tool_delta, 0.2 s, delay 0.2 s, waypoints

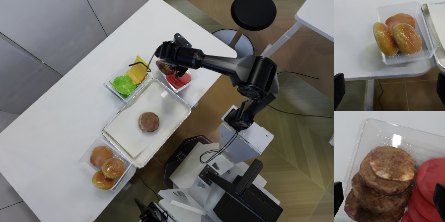R 20 640 381, 5 91 41, 75 24 -61, 99. L -137 589 -217, -61 60 52, 68 7 73, 100. Camera 745, 0 97 23, 100 0 0

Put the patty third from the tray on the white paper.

R499502534500499500501 L500500500
